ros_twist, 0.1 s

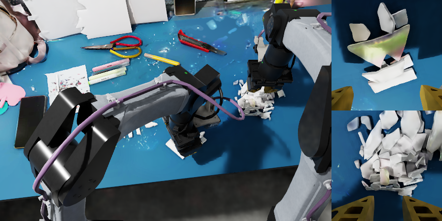R 379 -237 80, -1 0 -100, -3 -100 0, 24. L 246 -19 47, -7 -1 -100, -90 -43 7, 64. Camera 0 -5 719, 44 4 -90, 2 -100 -3

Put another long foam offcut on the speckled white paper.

right_twist: {linear: {x: 0.000, y: 0.000, z: 0.000}, angular: {x: 0.00, y: 0.00, z: 0.00}}
right_gripper: {position: 0.024}
left_twist: {linear: {x: 0.000, y: -0.002, z: -0.024}, angular: {x: 0.00, y: 0.00, z: 0.00}}
left_gripper: {position: 0.065}
